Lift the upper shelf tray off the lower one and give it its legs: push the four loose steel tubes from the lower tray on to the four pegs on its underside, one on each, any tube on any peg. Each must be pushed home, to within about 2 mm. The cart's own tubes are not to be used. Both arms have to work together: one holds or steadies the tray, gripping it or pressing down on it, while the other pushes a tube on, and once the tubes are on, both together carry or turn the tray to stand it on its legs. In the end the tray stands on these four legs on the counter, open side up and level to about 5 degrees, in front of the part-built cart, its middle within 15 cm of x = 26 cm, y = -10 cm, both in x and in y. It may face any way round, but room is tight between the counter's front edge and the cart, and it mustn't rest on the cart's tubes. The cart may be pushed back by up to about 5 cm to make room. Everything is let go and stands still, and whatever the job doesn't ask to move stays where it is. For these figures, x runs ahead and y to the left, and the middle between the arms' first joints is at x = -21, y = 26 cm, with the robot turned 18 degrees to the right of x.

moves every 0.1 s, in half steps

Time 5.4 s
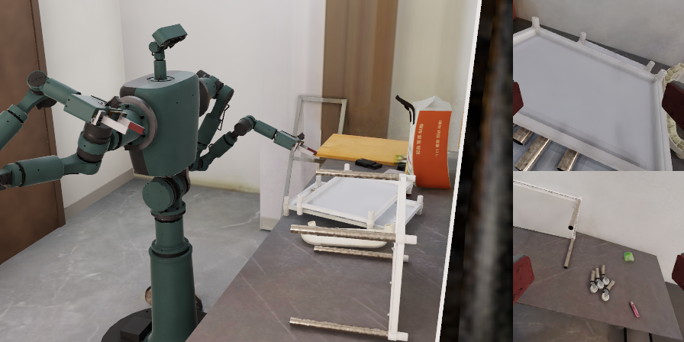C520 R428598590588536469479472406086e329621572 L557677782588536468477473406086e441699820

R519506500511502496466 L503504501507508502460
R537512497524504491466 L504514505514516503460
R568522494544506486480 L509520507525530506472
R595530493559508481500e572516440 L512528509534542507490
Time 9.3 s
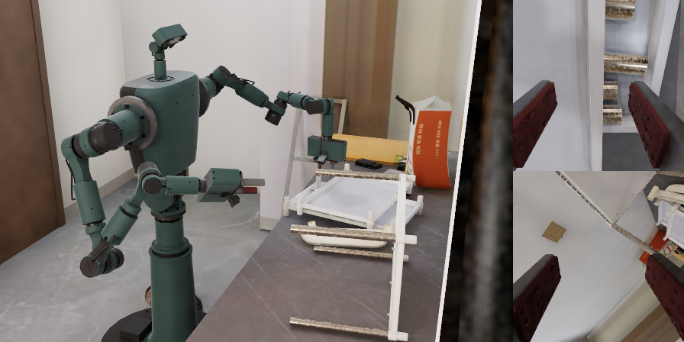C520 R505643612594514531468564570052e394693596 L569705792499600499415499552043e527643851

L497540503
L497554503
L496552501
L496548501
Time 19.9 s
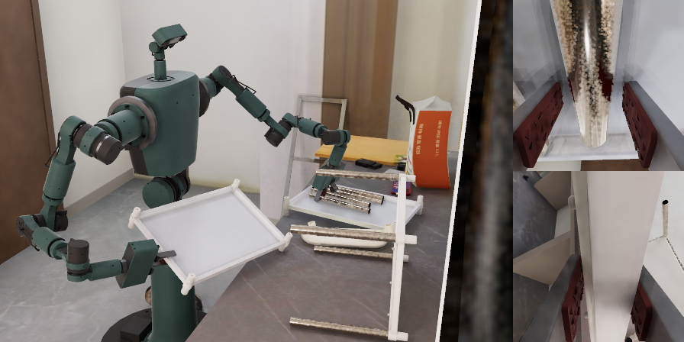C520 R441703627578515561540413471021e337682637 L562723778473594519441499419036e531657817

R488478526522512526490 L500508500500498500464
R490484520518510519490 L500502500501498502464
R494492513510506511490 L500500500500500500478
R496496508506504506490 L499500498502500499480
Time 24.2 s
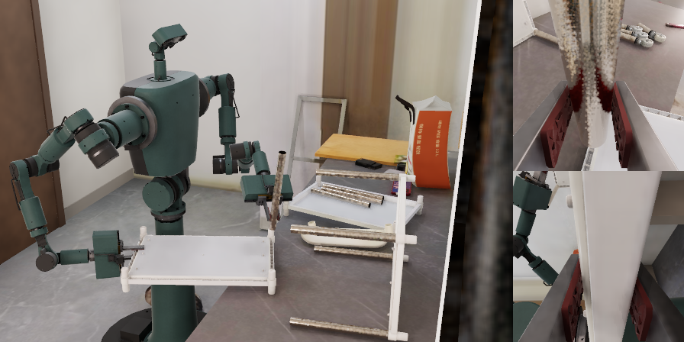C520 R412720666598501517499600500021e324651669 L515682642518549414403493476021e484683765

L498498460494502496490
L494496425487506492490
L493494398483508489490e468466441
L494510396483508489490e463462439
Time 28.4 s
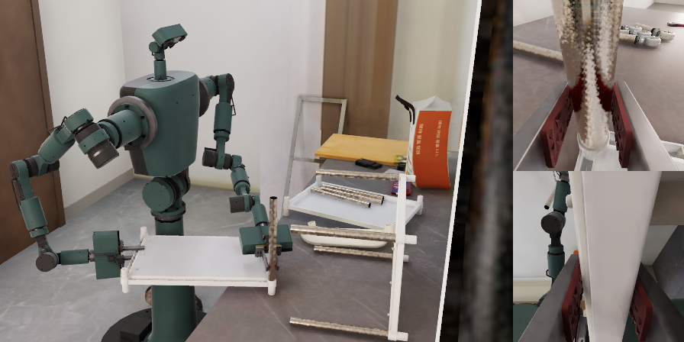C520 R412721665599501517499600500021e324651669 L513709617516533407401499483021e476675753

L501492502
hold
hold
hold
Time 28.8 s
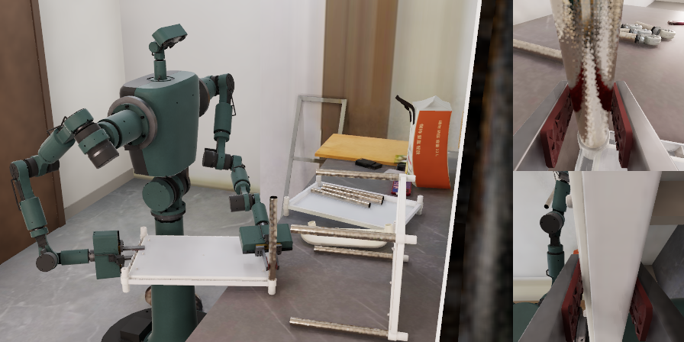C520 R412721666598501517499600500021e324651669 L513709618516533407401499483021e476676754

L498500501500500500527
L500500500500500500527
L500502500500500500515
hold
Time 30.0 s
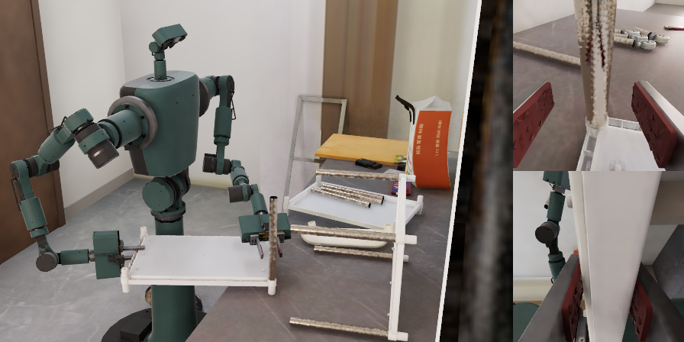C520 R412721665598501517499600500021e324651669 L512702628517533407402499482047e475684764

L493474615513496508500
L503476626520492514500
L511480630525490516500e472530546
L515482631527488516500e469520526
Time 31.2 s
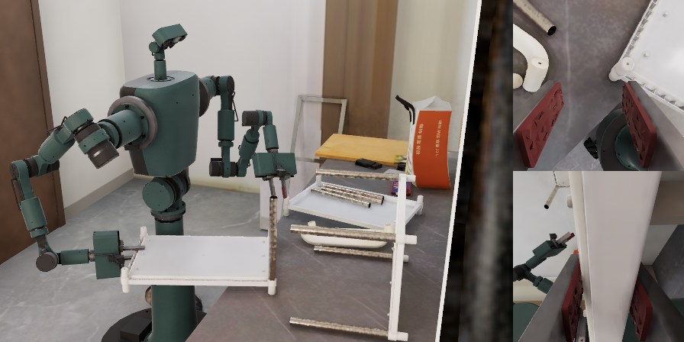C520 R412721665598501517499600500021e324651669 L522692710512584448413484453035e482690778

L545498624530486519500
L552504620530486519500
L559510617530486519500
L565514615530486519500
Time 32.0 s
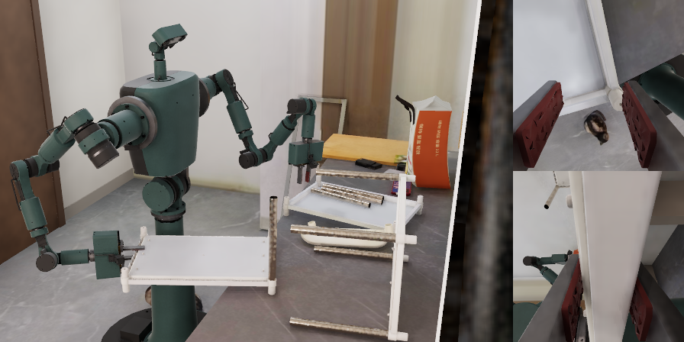C520 R412721665598501517499600500021e324651669 L547698760492599492429488430035e507679788

L566516617533486520500
L566514617531486521500
L560516608528486518500
L554520597526488514500e548458561
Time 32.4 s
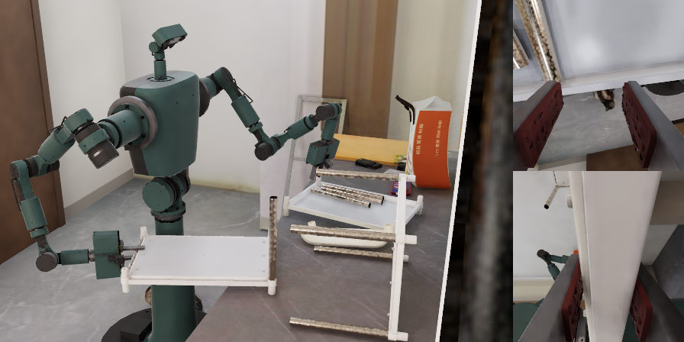C520 R412721665598501517499600500021e324651669 L559702783477596513438496422035e518672799

L540530570519492510500e532472548
L525538546513494506500
L511532519506498504500
L502524506
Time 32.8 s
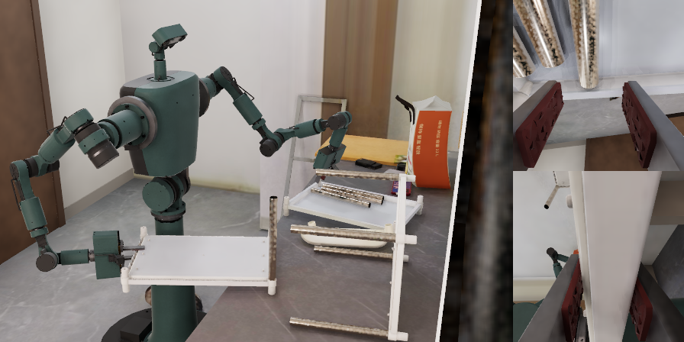C520 R412721665598501517499600500021e324651669 L564709791472594519441499420035e522669805

L500512500
hold
hold
hold
L501508502
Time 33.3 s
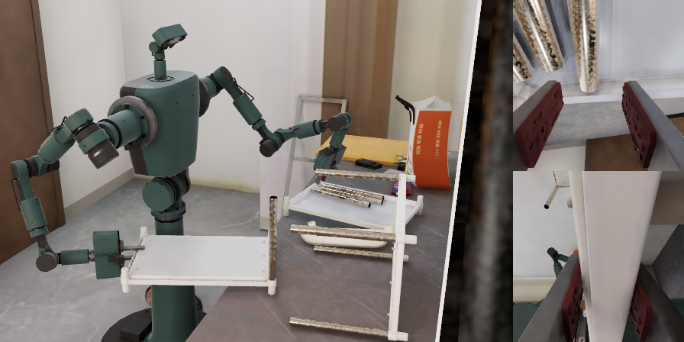C520 R412721665598501517499600500021e324651669 L564710791472594519441499420035e522669805

L501516502
L501528502
L501536502
L500540500
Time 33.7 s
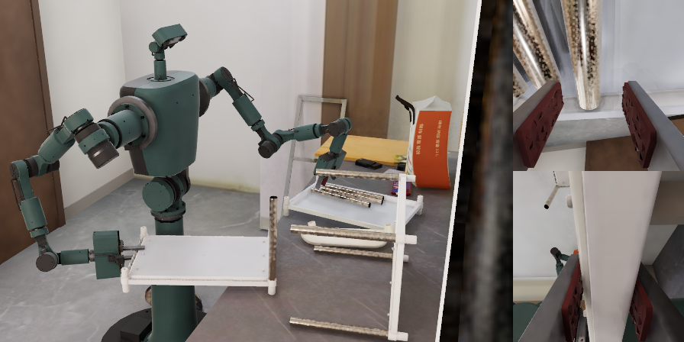C520 R412721665598501517499600500021e324651669 L564716791472594519441499420035e521670806

L500540500
L498536501
L498532501
L500520500
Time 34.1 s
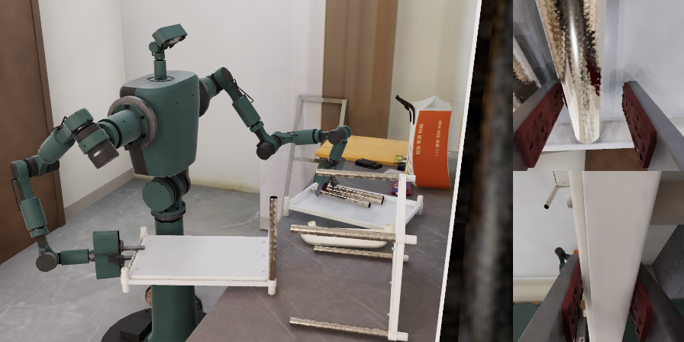C520 R412721665598501517499600500021e324651669 L564723792472594519441499420035e519672806

L501512502
L500506500500500500464
L498502501500500500464
L500500500500500500479
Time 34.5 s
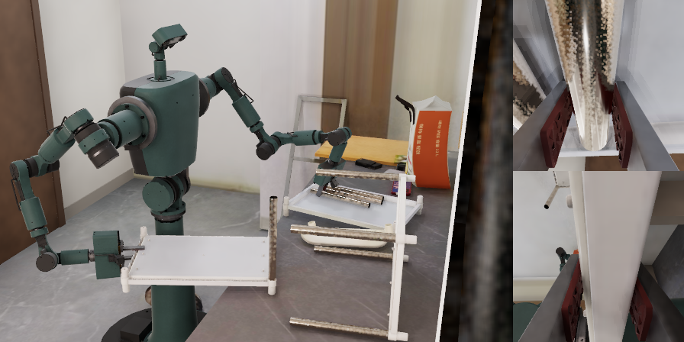C520 R412721665598501517499600500021e324651669 L564724792472594519441499420021e519672806

L500500500500500500480
L500500500500500500480
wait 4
L500482500
L500462500
L495428493497500497490
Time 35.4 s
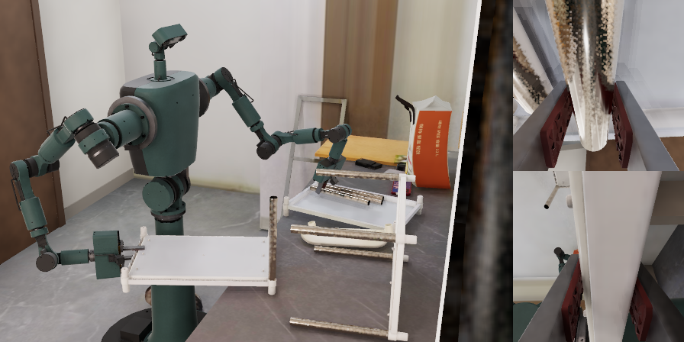C520 R412721665598501517499600500021e324651669 L564718792472594519440499420021e519672806

L492402484496502495490
L473412448486506490490
L453430413475510484490
L439454397470512481490
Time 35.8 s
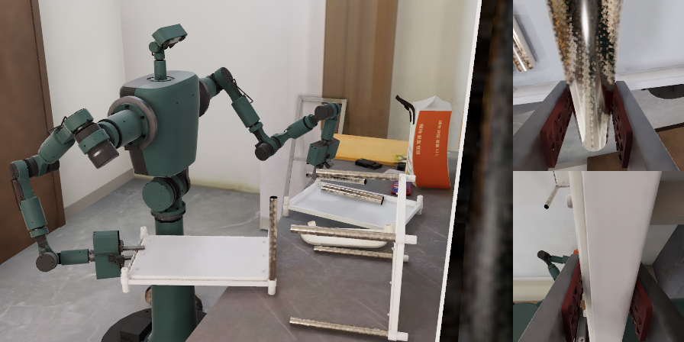C520 R412721665598501517499600500021e324651669 L557701779483598508436495423021e517673799

L437468391469512479490
L434474388469512479490
L434474388467514480490
L436474387467514480490e450528461
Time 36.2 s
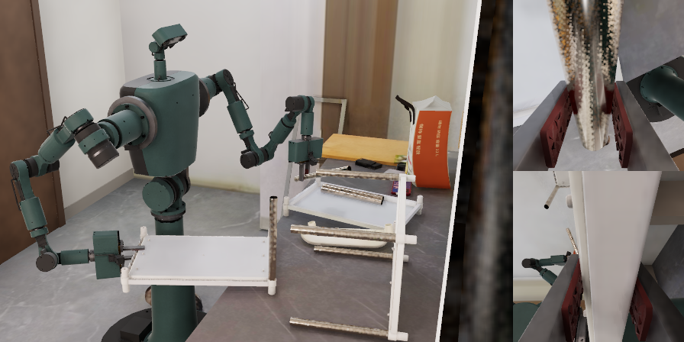C520 R412721665598501517499600500021e324651669 L544694756498599485428488432021e506681788

L436474387469512479490e450526469
L434472388468514477490
L434472388467514478490
L438474386464514477490
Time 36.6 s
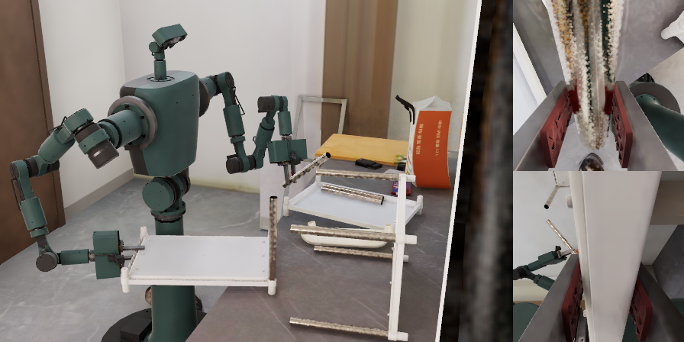C520 R412721665598501517499600500021e324651669 L531688731512591461419486443021e494687783

L441476385461516476490
L449480382456518471490
L455484380450520467490
L461490386447520466490
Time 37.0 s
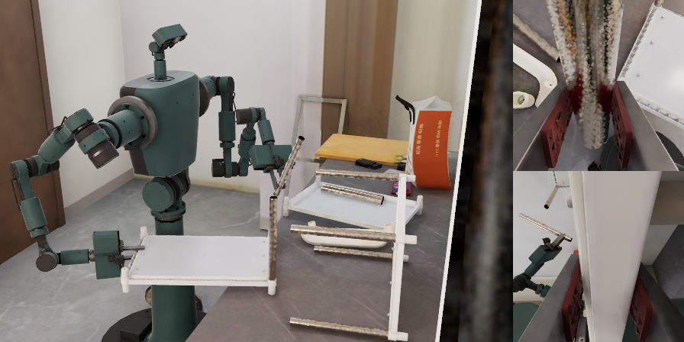C520 R412721665598501517499600500021e324651669 L520682705523567429409488460021e480695788

L465494391447520464490
L470514405452518468490
L473530414458516473490e417520558
L485552452476508485490e437510538
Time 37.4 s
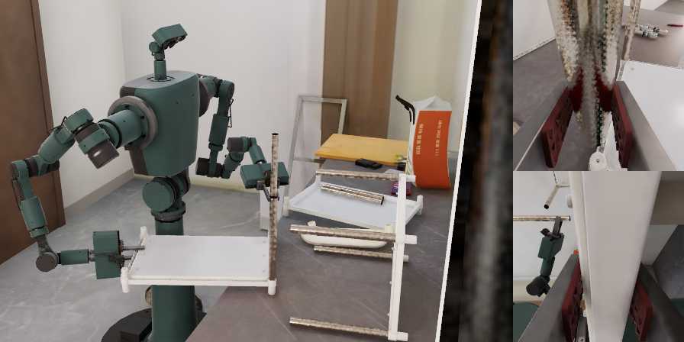C520 R412721665598501517499600500021e324651669 L515686686524535410404499474021e464701802

L493564486492502496490
L499548498
L500530500
L500512500
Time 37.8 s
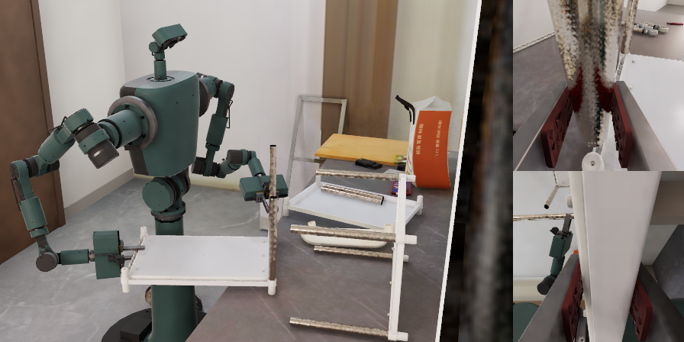C520 R412721665598501517499600500021e324651669 L515694684524533409403499474021e460702806

hold
hold
hold
L499504509500500500506
L498506518
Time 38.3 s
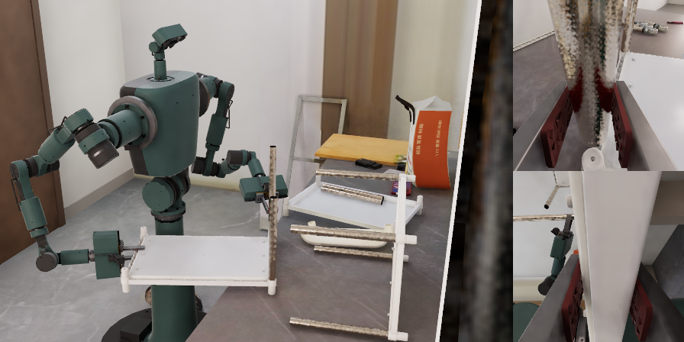C520 R412721665598501517499600500021e324651669 L514695685524533409403499474021e459702807

L496512518
L497516516
L499518509
L501520502
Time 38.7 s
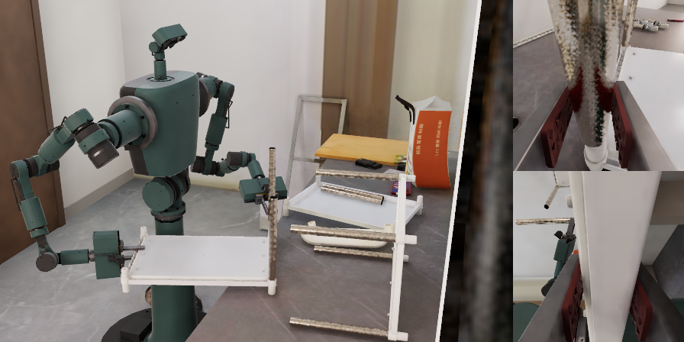C520 R412721665598501517499600500021e324651669 L514698688524533409403499474021e458702811

L500520500
L500518500e487500500
L499516498e486500497
L499516498
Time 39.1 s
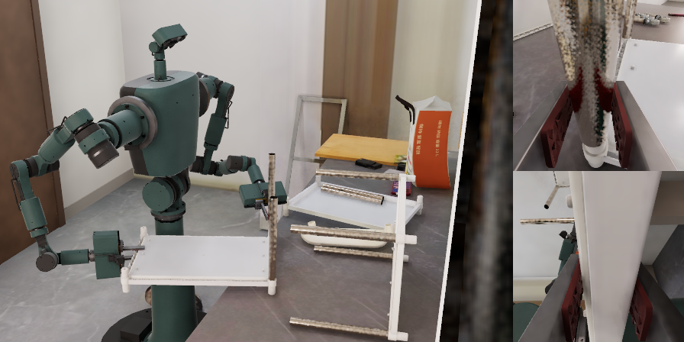C520 R412721665598501517499600500021e324651669 L514702688524533409403500474021e457702811

L501516496
L502516495
L501518497
L501522497
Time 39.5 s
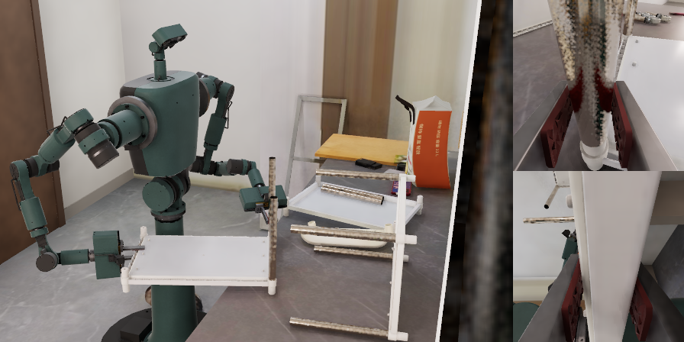C520 R412721665598501517499600500021e324651669 L514705687524533409403499474021e456702812

L500514500
L500504500
hold
hold
L500508500
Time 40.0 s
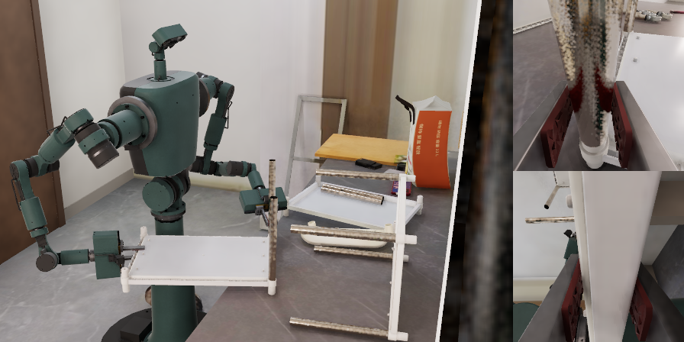C520 R412720665599501517499600500021e324651669 L514707687524533409403499474021e456702812

L500516500
L500522500
L500526500
L499524503
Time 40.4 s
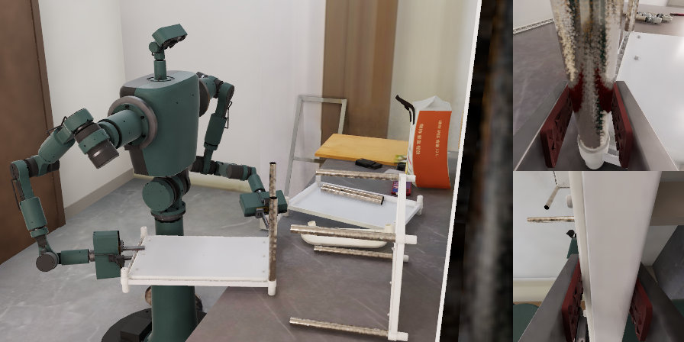C520 R412720665599501517499600500021e324651669 L514709686524531408403499474021e456702813

L499514503
L501508502
L500506500
L498498501
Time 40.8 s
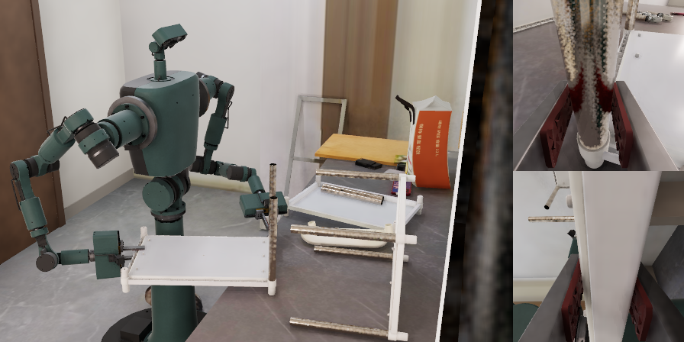C520 R412720665599501517499600500021e324651669 L514710686524531408403499474021e456702813

L499490503
L501494502
hold
hold
